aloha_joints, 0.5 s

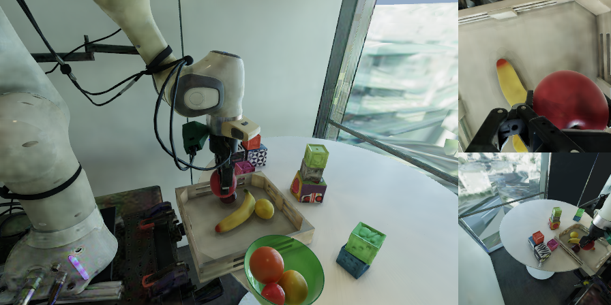R joints 8 -11 -2 -162 -1 150 18, 364 37 97, -2 0 -100, 18 98 -1, 73. Camera 183 -449 488, 33 81 -48, 93 -36 3
[0.133, -0.187, -0.036, -2.823, -0.017, 2.616, 0.315, 0.84]

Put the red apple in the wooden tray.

[0.105, -0.192, -0.053, -2.979, -0.033, 2.787, 0.287, 0.39]
